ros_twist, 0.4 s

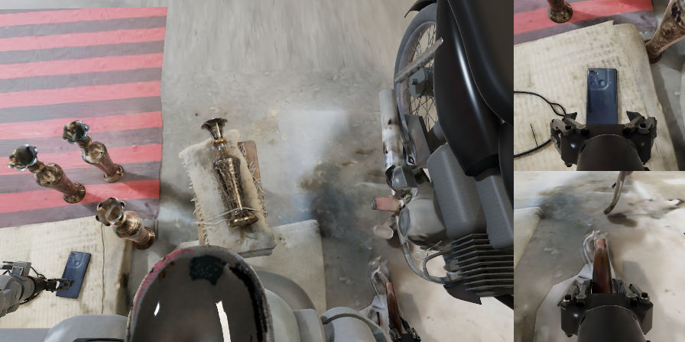R 41 -575 69, 71 -2 -71, -3 -100 0, 40. L 204 620 190, 22 -3 -98, -12 -99 0, 96. Camera 43 -43 1472, 40 -3 -92, -3 -100 1

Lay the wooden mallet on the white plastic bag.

right_twist: {linear: {x: -0.002, y: -0.012, z: -0.050}, angular: {x: 0.00, y: -0.02, z: 0.00}}
right_gripper: {position: 0.000}
left_twist: {linear: {x: 0.000, y: 0.000, z: 0.000}, angular: {x: 0.00, y: 0.00, z: 0.00}}
left_gripper: {position: 0.097}
